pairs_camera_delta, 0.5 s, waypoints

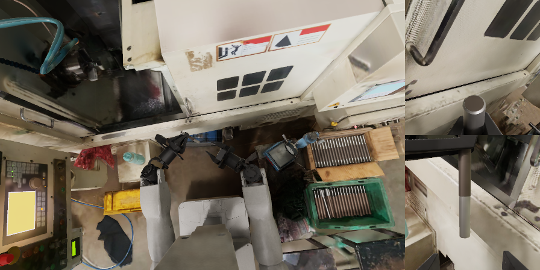R 35 56 905, -77 -45 45, 51 -86 2, 42. L -71 1 890, 63 -74 23, 67 37 -65, 12. Base. Head -10 52. Camera 1150, -8 -22 -97

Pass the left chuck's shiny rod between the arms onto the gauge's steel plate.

R: position x=-58 y=-20 z=+33 rotation rx=-0.3 ry=-0.9 rz=-0.3 grip=-3 | L: position x=+0 y=+0 z=+0 rotation rx=-0.1 ry=+0.0 rz=-0.1 grip=-12 | base forward=+0 left=+0 turn_left=+0.0
